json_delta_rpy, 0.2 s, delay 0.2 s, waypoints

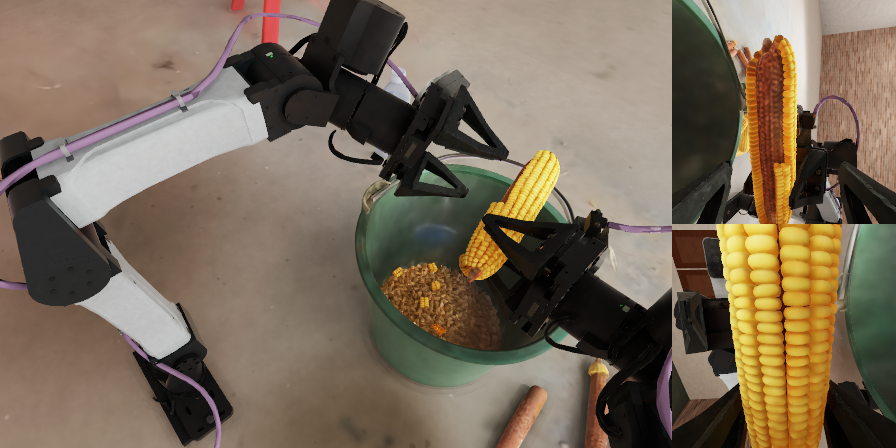R 327 107 365, -4 100 -5, 1 -5 -100, 46. L 364 167 396, 45 -84 -30, 6 -31 95, 73. Camera 35 6 725, 40 48 -79, 77 -63 1

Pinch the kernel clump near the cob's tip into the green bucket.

{"right": {"position": {"x": 0.0, "y": 0.0, "z": 0.4}, "rotation": {"roll": 0.3, "pitch": -0.2, "yaw": -0.1}, "grip": 0.00}, "left": {"position": {"x": 9.1, "y": -0.2, "z": -6.0}, "rotation": {"roll": 5.8, "pitch": 1.5, "yaw": -1.2}, "grip": 0.82}}
